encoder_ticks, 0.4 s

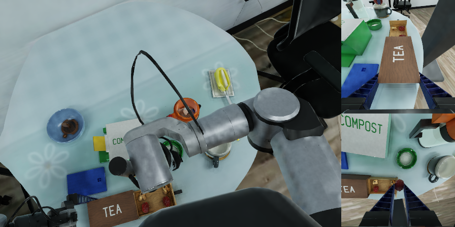R joints -83 -25 75 -106 -71 94 -1, 274 -5 113, 12 -10 -99, 17 -98 12, 25. L joints -41 82 -97 -90 1 -44 64, 195 238 21, 2 -82 -57, -100 -3 0, 92. Camera 148 7 867, 37 -9 -92, -23 -97 0
1100,1763,2898,844,1241,3121,2036,25,1579,2980,939,1029,2063,1543,2771,92

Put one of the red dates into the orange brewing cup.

1046,1623,2827,984,1120,3137,2114,9,1579,2980,939,1029,2063,1543,2771,79
